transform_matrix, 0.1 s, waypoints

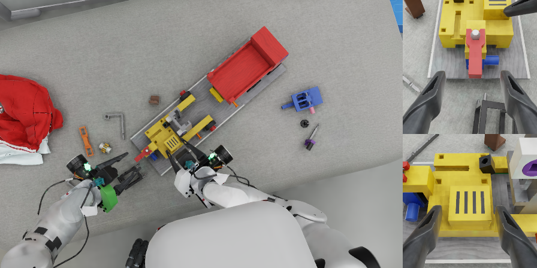R 269 42 65, 77 40 -49, 46 -89 1, 39. L 256 150 77, 42 -78 -47, -88 -47 -2, 41. Camera 204 9 1023, 9 -3 -100, -22 -97 1
right matrix: 0.434 0.461 0.774 0.269 0.232 -0.887 0.398 0.042 0.870 0.006 -0.492 0.065; gripper: 0.039
left matrix: 0.210 -0.884 0.418 0.256 -0.424 -0.468 -0.775 0.150 0.881 -0.015 -0.473 0.077; gripper: 0.041

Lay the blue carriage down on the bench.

right matrix: 0.445 0.460 0.768 0.265 0.224 -0.888 0.402 0.035 0.867 -0.007 -0.499 0.075; gripper: 0.041
left matrix: 0.217 -0.885 0.413 0.257 -0.429 -0.466 -0.774 0.151 0.877 -0.009 -0.481 0.076
